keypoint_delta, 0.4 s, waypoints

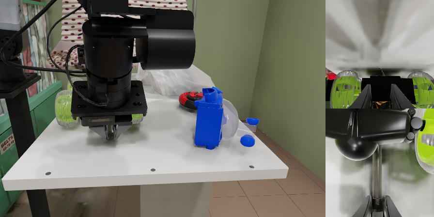R -85 178 349, -14 89 43, 97 2 25, 14. L -165 153 593, 19 71 -68, 96 1 29, 21. Camera 195, 1 36 93, 100 -3 0

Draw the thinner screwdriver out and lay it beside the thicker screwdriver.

R500497500516501504488500497 L500500500496500499505500501
